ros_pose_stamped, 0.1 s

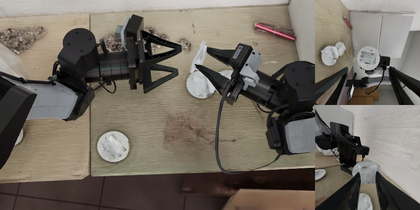R 364 -119 139, 52 86 -3, 84 -50 20, 36. L 363 -53 135, 11 -99 -2, 4 -1 100, 91. Camera -1 -12 839, 36 -1 -93, 0 -100 1
right_pose: {position: {x: 0.3641, y: -0.1192, z: 0.1387}, orientation: {x: -0.584, y: -0.414, z: -0.640, w: 0.279}}
right_gripper: {position: 0.0360}
left_pose: {position: {x: 0.3631, y: -0.0532, z: 0.1354}, orientation: {x: 0.711, y: 0.052, z: 0.026, w: 0.700}}
left_gripper: {position: 0.0909}

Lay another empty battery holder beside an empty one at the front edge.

right_pose: {position: {x: 0.3640, y: -0.1183, z: 0.1425}, orientation: {x: -0.579, y: -0.415, z: -0.646, w: 0.275}}
right_gripper: {position: 0.0238}
left_pose: {position: {x: 0.3652, y: -0.0531, z: 0.1369}, orientation: {x: 0.709, y: 0.045, z: 0.029, w: 0.703}}
left_gripper: {position: 0.0915}
